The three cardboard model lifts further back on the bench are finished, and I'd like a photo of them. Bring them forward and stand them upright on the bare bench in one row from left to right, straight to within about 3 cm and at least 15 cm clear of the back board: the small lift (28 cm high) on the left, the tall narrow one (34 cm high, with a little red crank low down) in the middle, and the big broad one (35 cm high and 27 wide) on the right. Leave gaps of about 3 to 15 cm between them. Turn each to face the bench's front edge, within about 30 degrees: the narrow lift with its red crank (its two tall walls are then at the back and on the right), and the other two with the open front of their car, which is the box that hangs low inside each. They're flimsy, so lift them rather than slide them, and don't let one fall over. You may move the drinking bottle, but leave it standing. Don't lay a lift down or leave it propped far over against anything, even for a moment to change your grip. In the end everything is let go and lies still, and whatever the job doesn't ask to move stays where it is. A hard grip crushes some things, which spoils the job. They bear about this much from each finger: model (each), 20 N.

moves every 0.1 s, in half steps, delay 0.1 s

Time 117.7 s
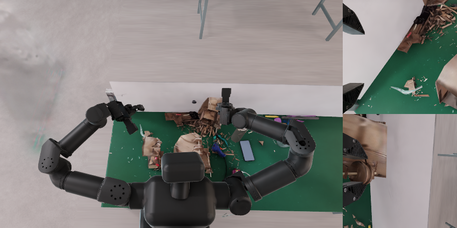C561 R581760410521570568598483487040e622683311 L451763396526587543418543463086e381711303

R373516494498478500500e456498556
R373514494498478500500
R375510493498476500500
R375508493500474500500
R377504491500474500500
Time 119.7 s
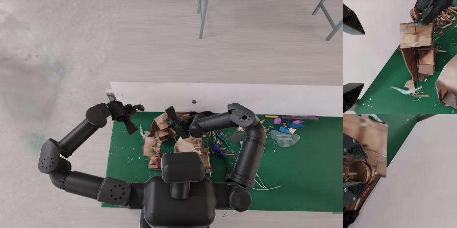C561 R501787403474571566584483551040e585693343 L451763396526587543418543463086e381711303

R500504502
R500504502
hold
hold
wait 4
R500500500500500500532
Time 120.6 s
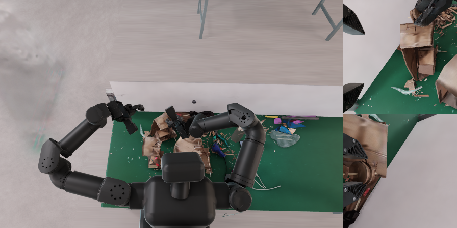C561 R501788403474571566584483551040e584693343 L451763396526587543418543463086e381711303

R500500500500500500532
R500500500500500500525
R500500500500500500510
hold
hold
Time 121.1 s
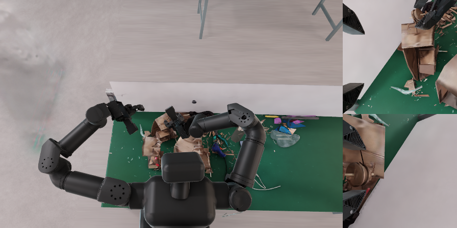C561 R501788404474571566584483551071e585693343 L451763396526587543418543463086e381711304

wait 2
R503492491 L510502500498500500494
R506486485 L520504501496500503494
R513466470 L551510502491500506488
R520448458 L573516503487498506490
R546440458 L600518504483498509493
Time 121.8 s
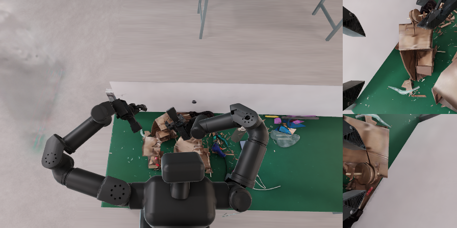C561 R503784399475571566584483551071e589690341 L457764397523589539417539459077e385712311

R573442464 L612522505480498511500
R600458482 L620518505480500513500e590514609
R611472495 L616512506480498513500e603518601
R618482504 L612512505481498509500
R618484506e597520412 L602514506483498509500
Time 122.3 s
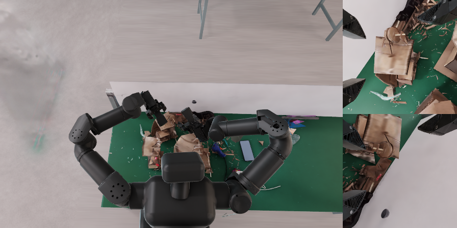C561 R525774393474571566584483552071e610685326 L484769398511597523415521451072e405713335

R618482506e592530404 L578518506487498508500
R616480504 L562520506491498506500
R612478503 L537516504494498503500
R612478503 L524514500496500503500
R610474505 L510508500
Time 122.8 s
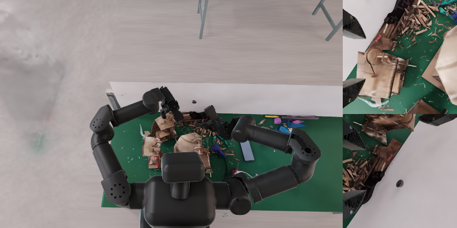C561 R554771394474571565583483552071e630693303 L500773400506599514415513448072e422714346

R606472504 L506502499
R592474504 Le502482502
R580476504 Le502480502
R561480502
R547480505
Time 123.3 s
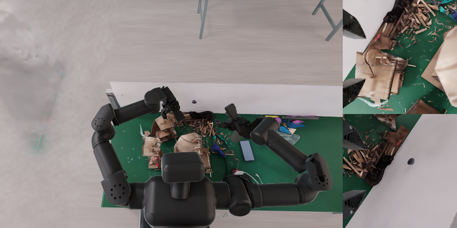C561 R578767393474572565584483552071e638708284 L501774400505599513415512448072e424712346

R529486504
R519488503
R509492503
R503494504
R500494502
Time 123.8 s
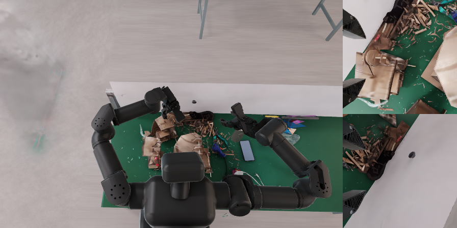C561 R584765394474571566584483551071e639713281 L501774400505599513415512448072e424712346

R500494502
R500494502
R500496502
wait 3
L502510500
L506518499
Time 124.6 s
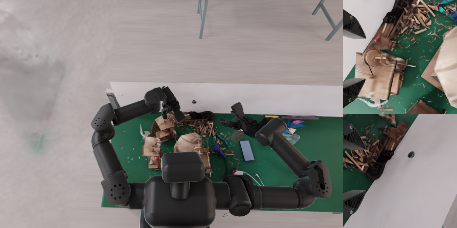C561 R584765394474571566584483551071e639713281 L501774400506599513415512448072e424712346

L506536501498502500500
L507550503
L503554504
L501554504
L499542504500500502494
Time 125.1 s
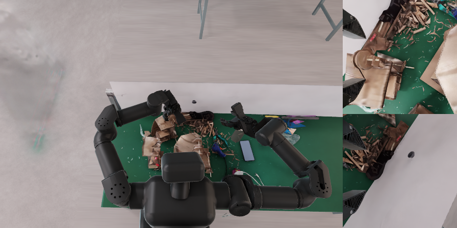C561 R584765394474571566584483551071e639713281 L503782400506599513415512449072e426715347

L498532502500500502494
L500518502500500500488
L498514502498500500488
L498508502500500500488
L498504500500500500488
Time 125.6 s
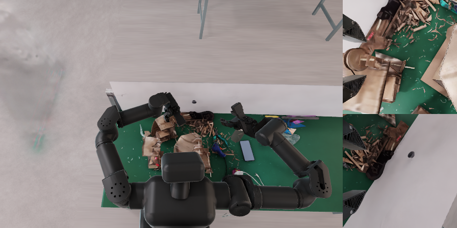C561 R584765394474571566584483551071e639713281 L504789401506599513415511449059e427718347

L498502498500500500488
L496502501500500500488
L496502501500500500488
L496502501500500500488
L498502500500500500488
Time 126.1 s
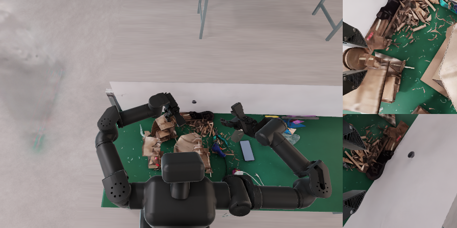C561 R584765394474571566584483551071e639713281 L504789401506599513415512449042e427718347

L498502500500500500488
L498502500500500500488
L498502500500500500494
L500502500500500500494
L500496500500500500494
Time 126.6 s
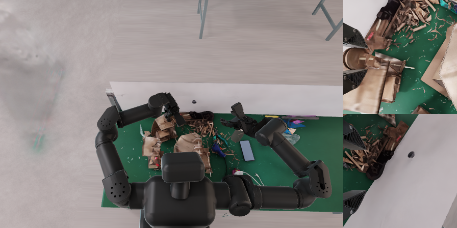C561 R584765394474571566584483551071e639713281 L504789401506599513415512449040e426718347

L500490500500500500504
L500476500
L500464500
L502464502
L502472502
L502482500
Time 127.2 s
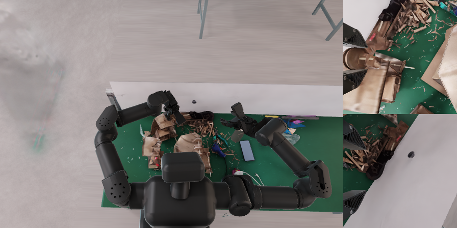C561 R584765394474571566584483551071e639713281 L503784401506599513415512449040e426716347

L502490500
L502494500
L502494500
L502494500
L502496500
hold
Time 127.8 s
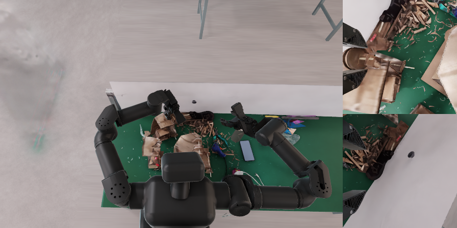C561 R584765394474571566584483551071e639713281 L503783401506599513415512449040e426715347

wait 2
L498490500
L496480501
L489456506500504500500
L481438509500508500500
L453426522502514500500
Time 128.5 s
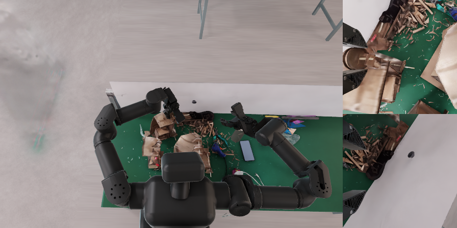C561 R584765394474571566584483551071e639713281 L502777401506599512413511452040e425713346

L429428523502520500500
L404454523502520500500
L396478520502524500500
L388496512500524500500
L387500506500522498500
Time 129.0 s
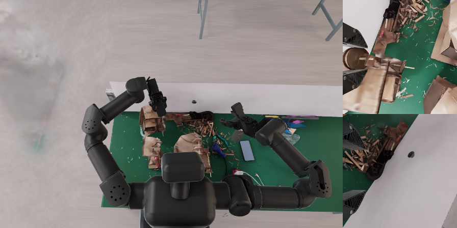C561 R584765394474571566584483551071e639713281 L482765404508599511405511472040e415708342

L386500486500518498500
L384498472500514500500
L393498450500512500500
L401498435500510500500
L410504419500512500500
